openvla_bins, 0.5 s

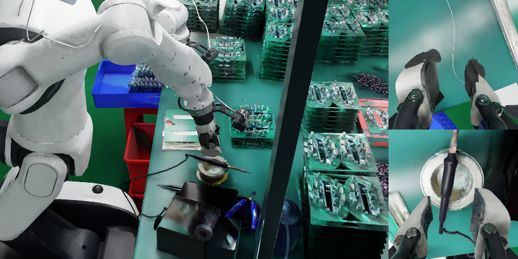R 60 59 1281, 29 78 56, -24 62 -74, 41. L -13 -180 1598, 25 82 51, -49 57 -67, 24. Camera 981, 0 -76 -65

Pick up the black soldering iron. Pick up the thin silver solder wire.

122 119 121 128 128 128 89 128 128 128 128 128 128 52
